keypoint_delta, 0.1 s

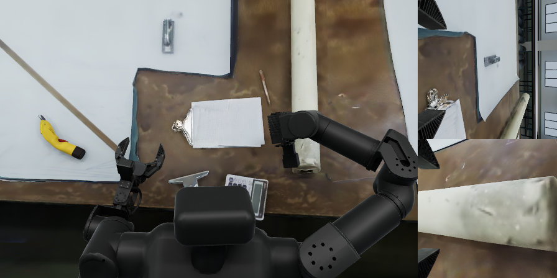R 317 1159 424, 51 79 35, -85 53 5, 107. L -217 1117 362, 18 29 94, 98 1 -19, 108. Camera 1255, -1 95 31, 100 1 0

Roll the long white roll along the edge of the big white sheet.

R504506502503496499496502499
